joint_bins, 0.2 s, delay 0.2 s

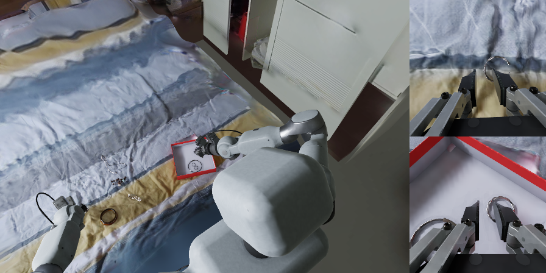R joints 1 40 -72 89 94 -12 26, 583 -196 29, 59 17 -79, 27 -96 0, 22. L joints -11 -33 79 -72 -112 21 -19, 607 437 38, 46 5 -88, 12 -99 0, 21. Camera -45 176 1228, 47 -32 -82, -56 -83 0

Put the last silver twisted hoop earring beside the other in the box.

132 117 129 139 128 125 127 136 129 127 128 130 128 127 129 55
